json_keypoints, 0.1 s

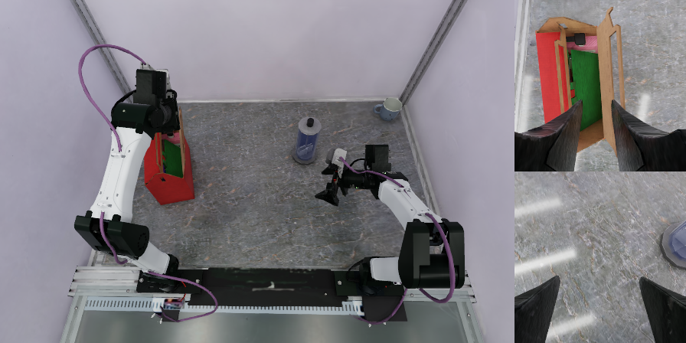R 283 -171 126, 28 86 -43, 95 -32 -1, 86. L 388 287 307, 70 15 -70, 15 -99 -7, 30. Camera -153 -5 970, 50 4 -87, 2 -100 -4
{"right": {"points": [249.6, -274.4, 177.4, 233.0, -154.7, 126.3, 333.6, -188.2, 125.1]}, "left": {"points": [303.8, 268.7, 391.2, 391.5, 262.4, 305.7, 384.0, 311.6, 309.0]}}

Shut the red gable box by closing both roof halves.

{"right": {"points": [249.7, -274.3, 177.6, 233.1, -154.6, 126.5, 333.8, -188.3, 125.2]}, "left": {"points": [306.7, 244.8, 389.6, 389.4, 254.0, 299.6, 378.9, 302.1, 308.7]}}
